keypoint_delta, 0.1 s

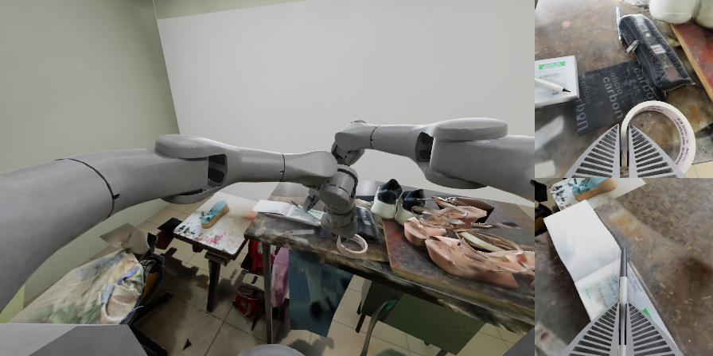R 173 510 702, -24 92 30, 80 1 60, 6. L 259 510 527, 28 87 40, 83 -1 -56, 9. Base. Camera 551, 0 46 89, 100 0 0

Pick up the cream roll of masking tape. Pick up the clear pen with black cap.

R504506498507502502497501494 L500506500492499506507499496 B500500500
